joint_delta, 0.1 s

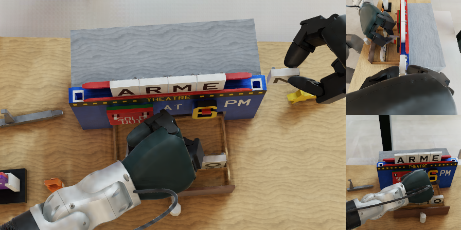R joints -66 -49 31 32 -4 31 42, 409 -159 240, -6 73 -68, 100 8 0, 12, tips -25 70 123, -24 89 121, -58 39 54. L joints -53 39 -66 -2 74 2 2, 350 7 126, 66 6 -75, 8 -100 -1, 12, tips 12 72 123, 11 85 121, 46 35 50. Camera 144 -8 880, 31 0 -95, 2 -100 0

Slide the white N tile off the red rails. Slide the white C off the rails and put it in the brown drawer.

R500500500500500500500488i500500500 L501500504501496499501488i500500500
